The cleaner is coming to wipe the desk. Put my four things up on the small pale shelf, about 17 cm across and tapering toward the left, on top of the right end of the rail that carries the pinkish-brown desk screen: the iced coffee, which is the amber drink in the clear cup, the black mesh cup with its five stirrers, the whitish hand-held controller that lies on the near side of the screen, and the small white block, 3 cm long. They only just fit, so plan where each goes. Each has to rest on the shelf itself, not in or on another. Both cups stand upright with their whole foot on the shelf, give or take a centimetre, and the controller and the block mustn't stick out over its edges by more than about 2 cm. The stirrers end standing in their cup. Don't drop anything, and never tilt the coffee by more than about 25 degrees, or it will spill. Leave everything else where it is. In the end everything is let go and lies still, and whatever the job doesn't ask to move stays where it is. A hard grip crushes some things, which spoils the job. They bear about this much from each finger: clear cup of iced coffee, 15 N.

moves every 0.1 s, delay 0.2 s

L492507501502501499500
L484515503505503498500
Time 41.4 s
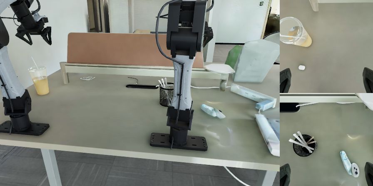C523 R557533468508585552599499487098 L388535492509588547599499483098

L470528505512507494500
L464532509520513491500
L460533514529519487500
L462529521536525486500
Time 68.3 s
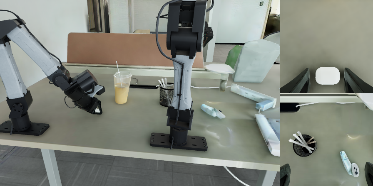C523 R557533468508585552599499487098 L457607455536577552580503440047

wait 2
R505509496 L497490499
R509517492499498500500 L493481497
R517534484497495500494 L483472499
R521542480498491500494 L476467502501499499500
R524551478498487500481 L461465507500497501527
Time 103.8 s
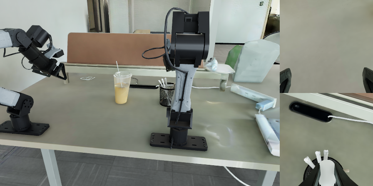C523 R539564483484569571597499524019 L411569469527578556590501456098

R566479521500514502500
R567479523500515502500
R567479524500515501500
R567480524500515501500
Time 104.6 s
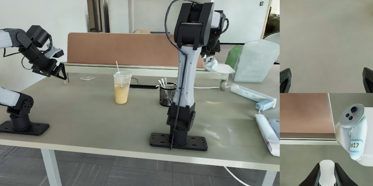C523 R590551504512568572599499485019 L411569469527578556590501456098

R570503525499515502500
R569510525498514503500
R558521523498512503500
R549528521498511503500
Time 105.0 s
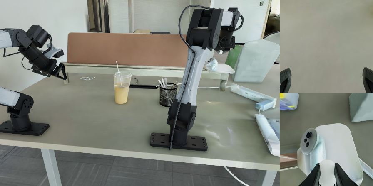C523 R614550515524567570595498469019 L411569469527578556590501456098

R528533515497508503500
R517530514498506503500
R508518507499504502500
R505504504
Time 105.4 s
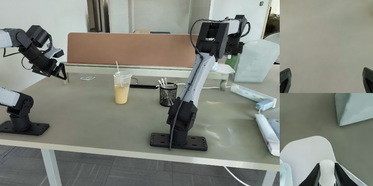C523 R626561522528570566592499461019 L411569469527578556590501456098

R503495502
R502492502503500499500
R502492503503500499500
R502493502503500499500
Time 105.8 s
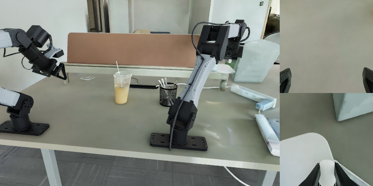C523 R627564523529571564591500459019 L411569469527578556590501456098

R501493502
R500494501
R500495500
R499496500
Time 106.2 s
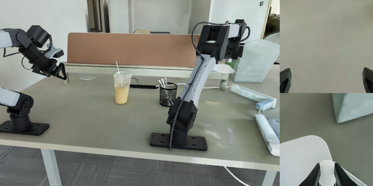C523 R628563523530570565591500458019 L411569469527578556590501456098

R499497499
R499497499
R499497499
R499498499
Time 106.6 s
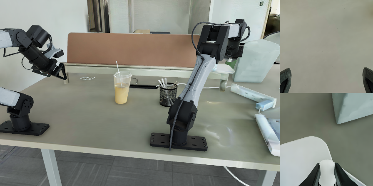C523 R628563524530569566591500459019 L411569469527578556590501456098

R499498499
R499498499
R499498499
R499498499
R500498499
R500497499
R500497499
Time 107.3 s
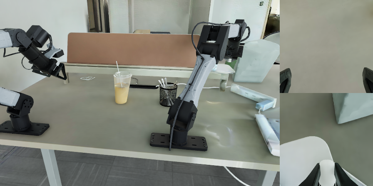C523 R628563524529570566591500459019 L411569469527578556590501456098

R500497499
hold
hold
hold
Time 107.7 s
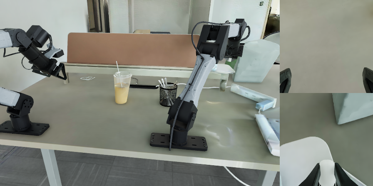C523 R628562524530569566591500459019 L411569469527578556590501456098

hold
R500510500
R501518501
R501522501
R503520502
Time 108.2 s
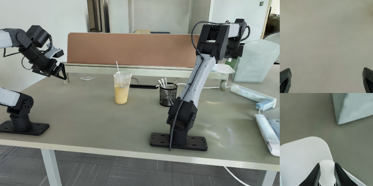C523 R627565523529570565591501459019 L411569469527578556590501456098

R503512503
R503505504503500497500
R502501503502500498500
R502501502
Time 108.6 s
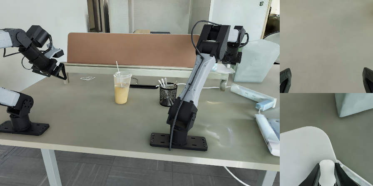C523 R627571523529570565591501459019 L411569469527578556590501456098

R502501501
R501501501
R501501501
hold
R501502500
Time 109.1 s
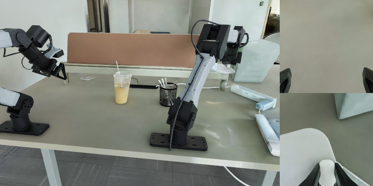C523 R628571523529569566591500459019 L411569469527578556590501456098

R501502500
R501502500
R500502500
R500502500
hold
R501502500
R501502500499500500521
R501502500499500500521
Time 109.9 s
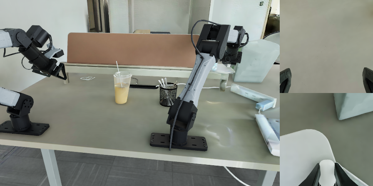C523 R628571524530569566591500459019 L411569469527578556590501456098

R501502500500500500513
hold
hold
hold
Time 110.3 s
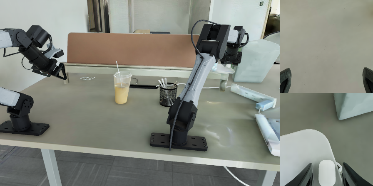C523 R628570524530569566591500459039 L411569469527578556590501456098

R500502501
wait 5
R500502500
R500502500
R500502500
R499503500
R499502500
R500502499
R500502499
R499494494
R498486490499501500500
R495475485
R491463480500500500500
R483448473502497499510
R476435468504495498510
R461438466506491499516
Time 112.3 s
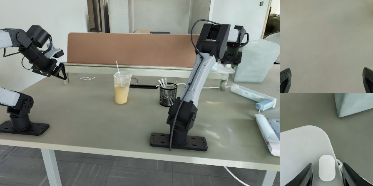C523 R626568521529571565591501459044 L411569469527578556590501456098

R451447467506489499511
R436467466506486500519
R428480468508484500513
R421489471510481500521
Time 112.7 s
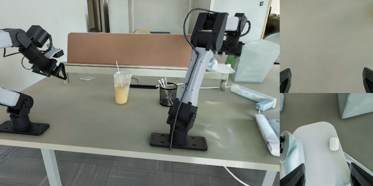C523 R615554509524568569594502465066 L411569469527578556590501456098

R417489478513478499514
R416489482515477499520
R417490483516477500513
R416491483516476501507
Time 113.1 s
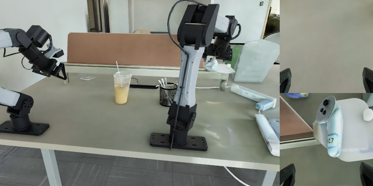C523 R590557496509565575598508482091 L411569469527578556590501456098

R416491483516476501500
R415491483516476502500
R414491481515476503500
R415490481515476505500
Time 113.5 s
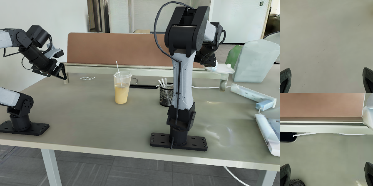C523 R563560488490557582599511505098 L411569469527578556590501456098

R416490480514477506500
R416492479512479507500
R416493479511480508500
R417496479509482509500
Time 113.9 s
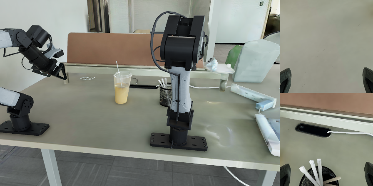C523 R537561480467547582594514531098 L411569469527578556590501456098

R421499481508485509500
R428507486507489508500
R435512491507492508500
R451519501507496507500
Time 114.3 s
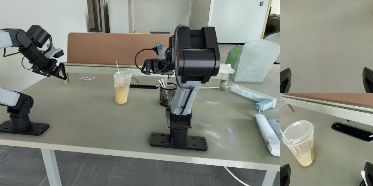C523 R508565471444539573583518553098 L411569469527578556590501456098

R462523509507498507500
R477519517508500506500
R483510519510500506500
R490493517512501506500
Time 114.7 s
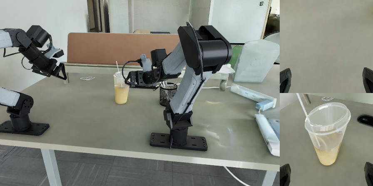C523 R494577469437539567577522560098 L411569469527578556590501456098

R493483512511501505500
R496479507510501504500
R497484504507500503500
R498489502504500502500
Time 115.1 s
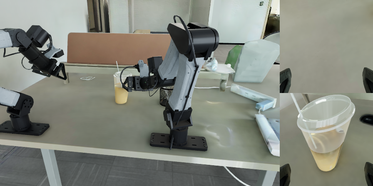C523 R491580473436533569577522560098 L411569469527578556590501456098

R498492500503500501500
R499495500
R499495500
R500496500
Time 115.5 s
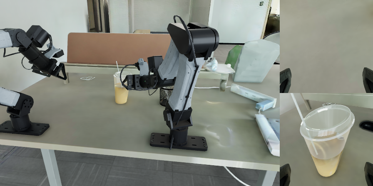C523 R491579473436531570576521561098 L411569469527578556590501456098

R500498500
hold
hold
hold
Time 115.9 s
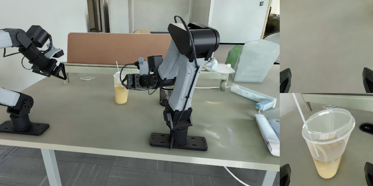C523 R491578473436529571576520561098 L411569469527578556590501456098

R494504507
R487507514
R479508525
R475504535
R475495538503501502500
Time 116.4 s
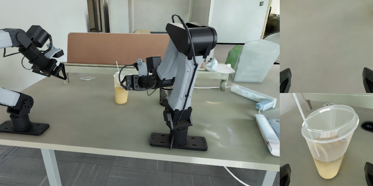C523 R488582475435533569576521561098 L411569469527578556590501456098

R477493536503502502500
R483495528503502502500
R486497522
R493500514501501501495
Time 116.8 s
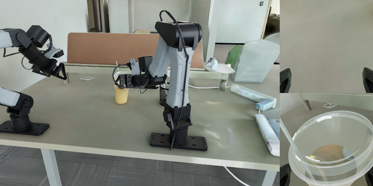C523 R481581484435531569576521562098 L411569469527578556590501456098

R496500510500501500495
R498499507500501500495
R499499506500501500495
R498500505500500500495
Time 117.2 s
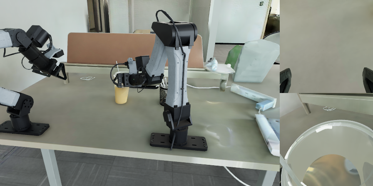C523 R479581487435530570576521561093 L411569469527578556590501456098

R498501505500500500495
R499501504500500500495
R499502502499500500495
R500501501500500500495
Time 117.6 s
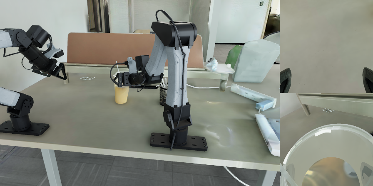C523 R478581488436530571577521561085 L411569469527578556590501456098

R500501501500500500495
R500501501500500500495
R500501500500500500495
R500501500499500500495
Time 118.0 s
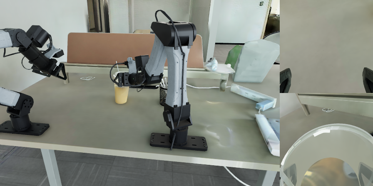C523 R478581489436529571577521561081 L411569469527578556590501456098

R500501500499500500495
R500501500499500500508
hold
hold
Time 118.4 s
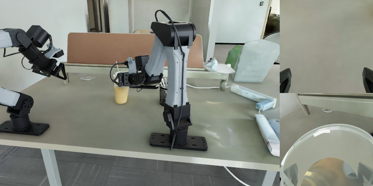C523 R478581489436529571577521561079 L411569469527578556590501456098

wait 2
R505491501
R509481502
R520466504500503500500
R530452505502505500500
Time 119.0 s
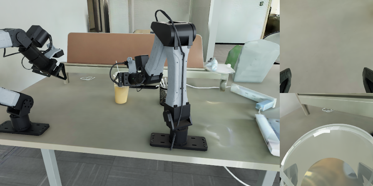C523 R478581489436531570577521561079 L411569469527578556590501456098

R541438509505507501500
R544429512508507502500
R548430511509508502500
R550437509508508502500
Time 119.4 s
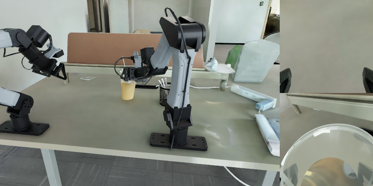C523 R491571492444536574583523551079 L411569469527578556590501456098

R551443506507508501500
R552445506506509501500
R552444505507510500500
R553442505509510500500
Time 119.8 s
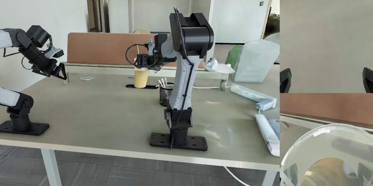C523 R509560496455536582589524539079 L411569469527578556590501456098

R554442504509511499500
R555443504509511499500
R555444503510512499500
R555444502510512498500
